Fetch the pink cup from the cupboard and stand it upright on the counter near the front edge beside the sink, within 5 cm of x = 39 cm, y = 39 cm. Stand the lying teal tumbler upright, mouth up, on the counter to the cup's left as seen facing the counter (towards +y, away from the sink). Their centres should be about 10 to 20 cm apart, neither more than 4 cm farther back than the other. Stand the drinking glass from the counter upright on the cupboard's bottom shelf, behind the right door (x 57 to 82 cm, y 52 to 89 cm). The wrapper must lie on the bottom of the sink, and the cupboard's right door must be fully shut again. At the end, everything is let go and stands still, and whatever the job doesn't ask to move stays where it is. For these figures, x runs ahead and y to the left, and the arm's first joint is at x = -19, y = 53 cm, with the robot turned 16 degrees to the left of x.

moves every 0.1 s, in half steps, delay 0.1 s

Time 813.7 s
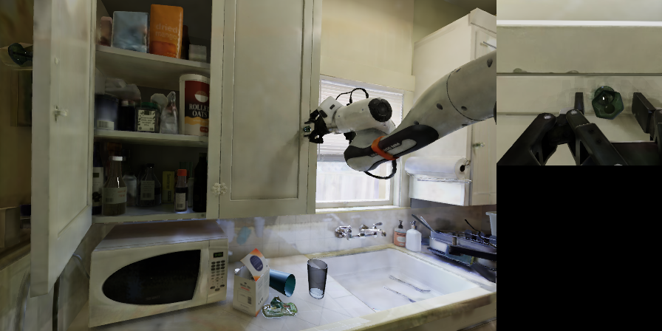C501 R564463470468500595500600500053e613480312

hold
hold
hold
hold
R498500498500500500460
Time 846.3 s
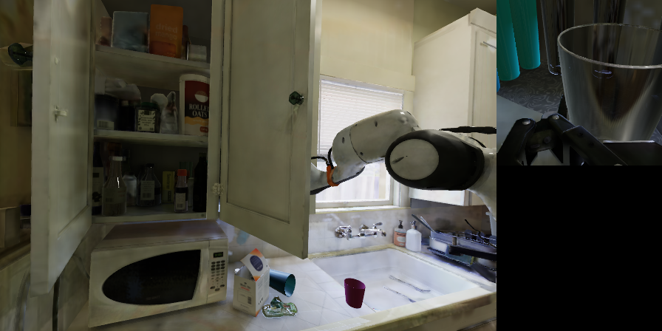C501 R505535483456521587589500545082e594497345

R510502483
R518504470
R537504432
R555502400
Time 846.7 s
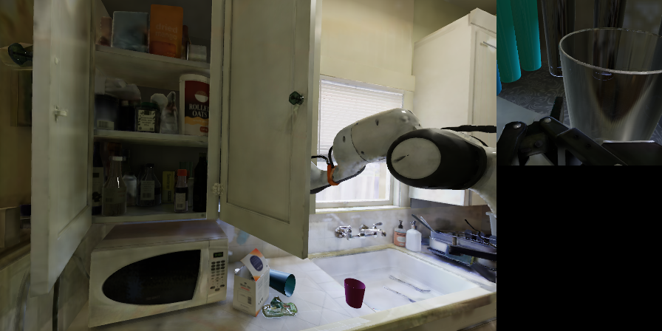C501 R505534482456521587589500545088e595496344

R583486369499506506500
R605472350499512510500
R630460345496518516500
R646454345495524522500
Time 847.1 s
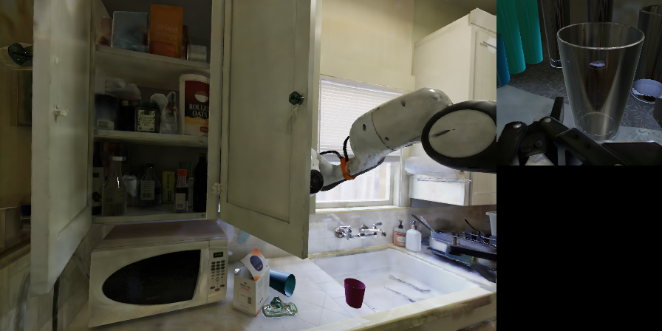C501 R514531468457522588590504543088e602487331

R659450355493528525500
R668450364491532527500
R669450372490534529500
R667448376490536529500
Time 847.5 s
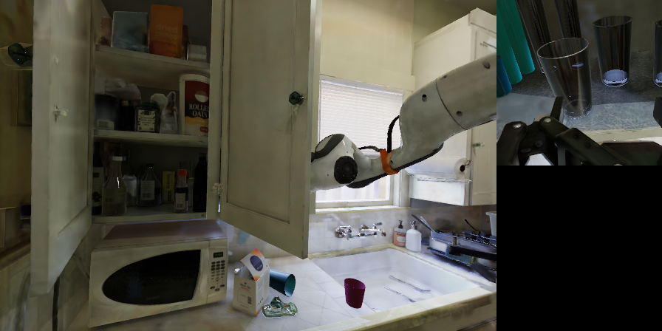C501 R533520450464521591593520532088e616480309

R656450368492534531500
R643450359494532533500
R620450344495530540500
R605452334496528546500
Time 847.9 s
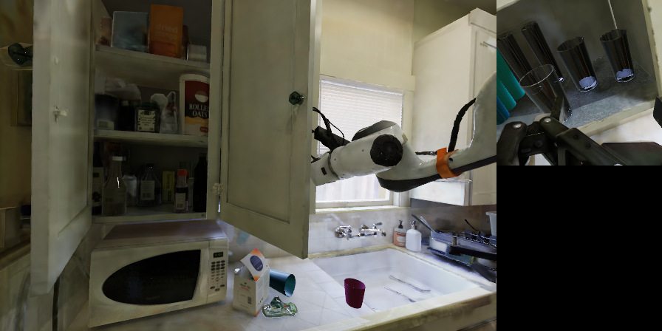C501 R554508434475519595590541516088e628482284

R579454322500524550500
R561460316503522555500e554632297
R539468313507520557500e559648316
R525474316509520560500
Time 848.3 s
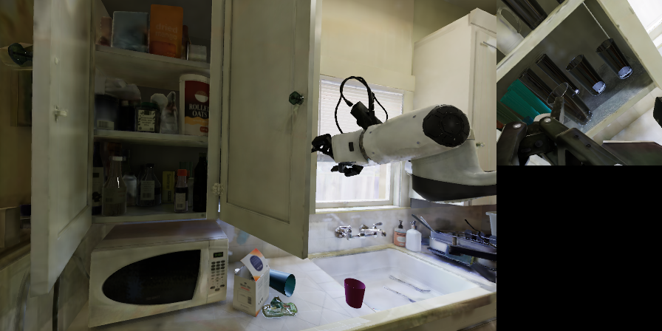C501 R561495410478513597573568508088e636494258

R502480319506520563500
R490484323506520565500
R466492335500520564500
R451496345496520562500
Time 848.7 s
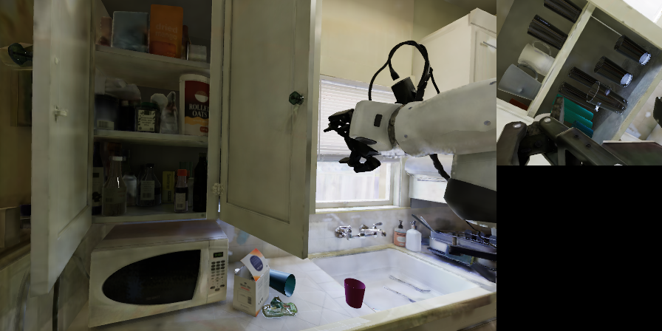C501 R558487382481502598546589507088e645513240

R426508370489520555500
R405512391484518550500
R388512430481518540500
R376512462480516534500
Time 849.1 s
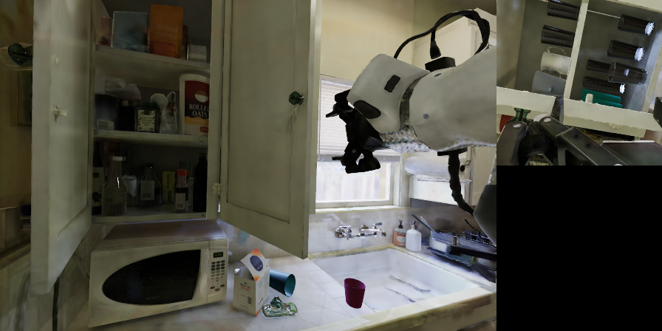C501 R546486359485500599516599502088e648523235

R381512515479516524500
R390512557480514516500
R422512591483514506500
R446514608486510502500
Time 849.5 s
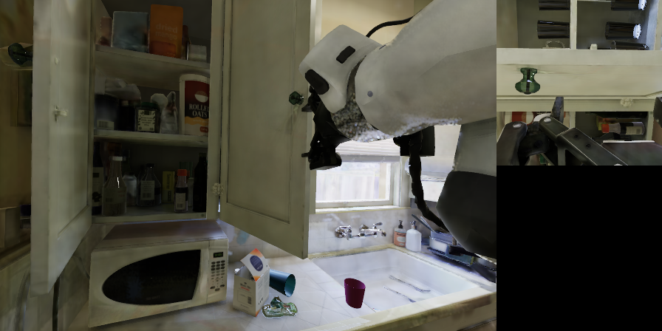C501 R531485356489504599502600496088e637517235

R479514606488506499500
R506512599492504497500
R535508591
R556508586499500496500
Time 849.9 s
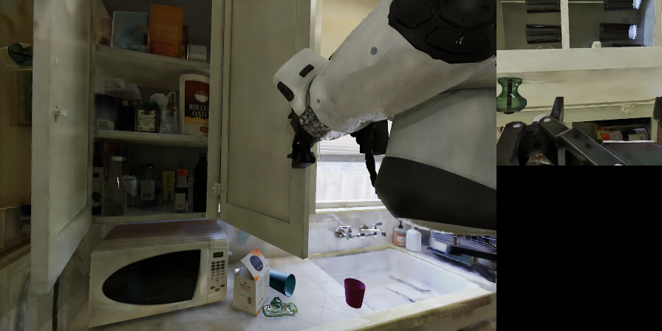C501 R528485369491509599499600491088e627509238

R575514590499498496500
R593522596499498494500
R603526610497498492500
R608526618497498492500
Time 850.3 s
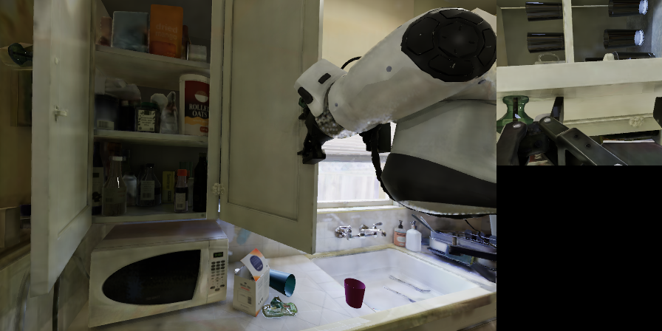C501 R538483381488509599497600490088e627506241

R602526632499498490500
R595526645499496490500
R581528657497496490500
R570528666495496489500
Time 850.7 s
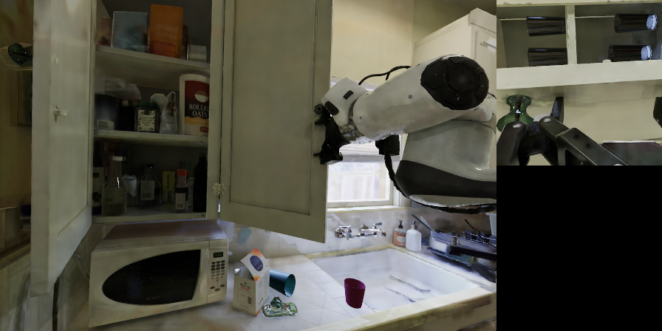C501 R552483398485508599498600492088e623502245

R557526674495496491500
R544518681495496493500
R529514687497494496500
R518514692497494496500
